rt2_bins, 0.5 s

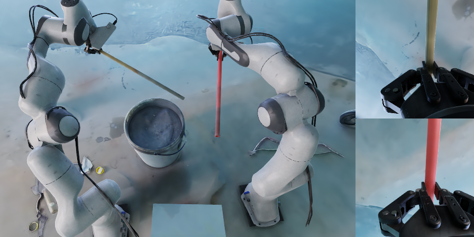R 632 -274 393, 2 -4 -100, 26 96 -4, 22. L 751 337 418, 25 -4 -97, -75 63 -22, 16. Camera -203 80 1283, 50 -8 -86, -15 -99 0

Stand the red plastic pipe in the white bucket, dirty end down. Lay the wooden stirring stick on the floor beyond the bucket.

0 128 128 128 129 127 128 255 128 128 128 128 128 128 255
